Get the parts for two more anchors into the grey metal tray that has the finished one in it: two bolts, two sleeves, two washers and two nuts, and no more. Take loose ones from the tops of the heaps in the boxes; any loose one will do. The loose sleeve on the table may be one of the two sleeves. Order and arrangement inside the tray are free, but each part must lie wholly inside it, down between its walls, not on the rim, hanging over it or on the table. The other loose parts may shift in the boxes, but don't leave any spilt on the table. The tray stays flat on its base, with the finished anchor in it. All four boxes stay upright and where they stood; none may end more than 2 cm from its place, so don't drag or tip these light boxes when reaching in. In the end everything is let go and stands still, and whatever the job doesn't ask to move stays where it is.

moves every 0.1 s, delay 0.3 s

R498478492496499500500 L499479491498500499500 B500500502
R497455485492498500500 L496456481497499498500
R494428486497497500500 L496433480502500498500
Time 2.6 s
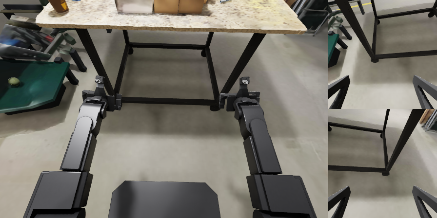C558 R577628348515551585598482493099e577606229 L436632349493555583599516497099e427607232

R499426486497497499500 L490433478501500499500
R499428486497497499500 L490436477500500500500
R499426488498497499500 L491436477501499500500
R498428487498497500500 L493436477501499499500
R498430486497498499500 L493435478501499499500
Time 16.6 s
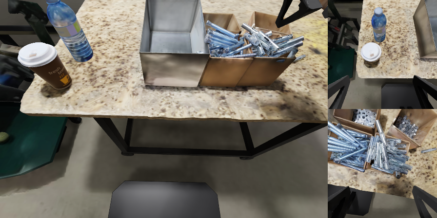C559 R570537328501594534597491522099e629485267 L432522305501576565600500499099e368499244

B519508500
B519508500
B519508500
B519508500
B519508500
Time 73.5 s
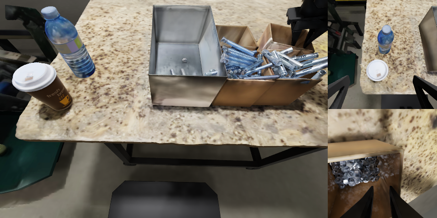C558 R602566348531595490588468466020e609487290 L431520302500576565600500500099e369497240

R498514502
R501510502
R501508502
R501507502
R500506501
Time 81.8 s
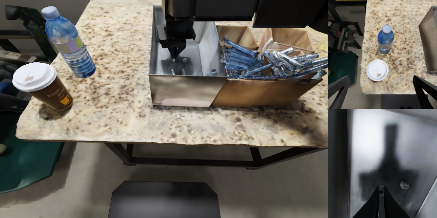C558 R509581352500600509598498517007e568506312 L431520302500576565600500500099e369497240

R503500505501500500519
R503498506502500500519
R504498506502501500513
R504498505
R504498505
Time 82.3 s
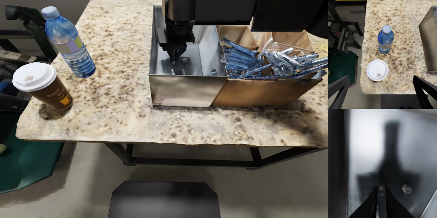C558 R509583352500600509598499518018e568508312 L431520302500576565600500500099e369497240

R504499504
R503499503
R502499502
hold
hold
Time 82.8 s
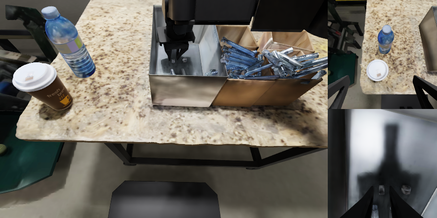C558 R509583353500600510598499518025e568506312 L431520302500576565600500500099e369497240

hold
R500477500
R500454500
R498436503
R498433501
R504441497
R509444495
R522460494501501500506
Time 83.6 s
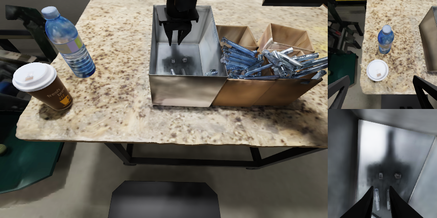C558 R509563354500599511599498517025e569496309 L431520302500576565600500500099e369497240

R531476492501503501506
R536489488499504501500
R536495487498503500500
R534496487499502500500e531490486
R535497487500502500500
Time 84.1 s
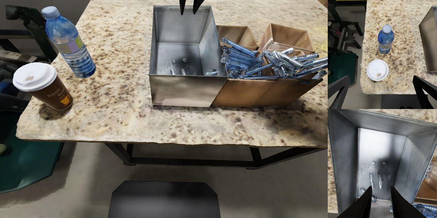C558 R518546353500599512599498513030e576483304 L431520302500576565600500500099e369497240

R525499491
R525501490499502500500
R530502489499502500500
R538501487499503500500
R529500492
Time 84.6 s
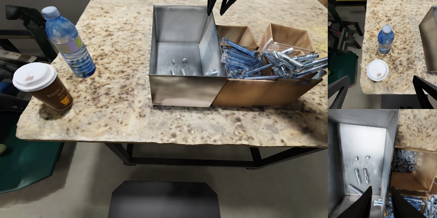C558 R534545350499599512600500507030e592481298 L431520302500576565600500500099e369497240

R518510492500501499500
R514519492500501499500
R514524489
R517524491498502500500
R511515493
